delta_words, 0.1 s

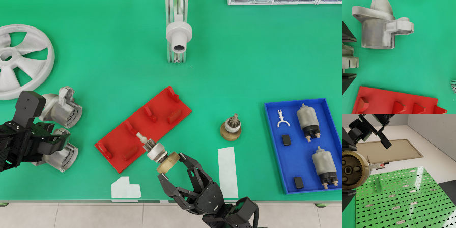R -14 724 235, -69 -37 62, 61 16 77, 61. L -320 787 350, 27 79 56, 86 6 -50, 50. Camera 885, -2 89 46, 100 2 0

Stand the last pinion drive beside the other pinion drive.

R right 1 up 2 away 1 tipaway 0 close 41 L left 2 down 6 near 5 tipnear 1 open 1
